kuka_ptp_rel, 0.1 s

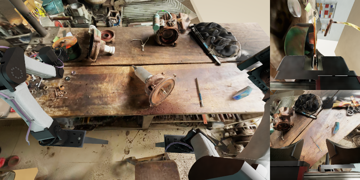R joints -45 59 58 -29 -14 13, 261 -496 250, 78 -42 -48, -59 -74 -32, 87. L joints 14 121 53 56 -9 -92, 531 432 90, 90 39 -19, 18 7 98, 6. Camera -18 -68 613, 44 4 -89, 5 -100 -2

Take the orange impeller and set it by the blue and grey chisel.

R: PTP_REL {A1 1.70, A2 -1.11, A3 0.38, A4 -0.31, A5 -4.26, A6 4.25}
R: GRIP(86.9)
L: PTP_REL {A1 -0.05, A2 -1.08, A3 -0.26, A4 1.52, A5 -0.08, A6 0.38}
L: GRIP(0.0)
